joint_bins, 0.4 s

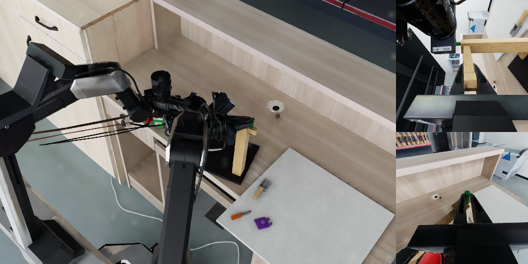R joints 35 139 -70 -69 -65 4, 508 -167 262, 86 -50 -13, -50 -86 -1, 11. L joints -29 155 -92 -67 -42 95, 490 -60 221, 33 -94 0, 0 0 -100, 18. Camera -151 -547 1073, 50 43 -75, 65 -76 0

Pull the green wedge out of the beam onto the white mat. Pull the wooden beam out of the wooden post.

128 124 128 131 128 128 0 128 128 128 128 128 128 0
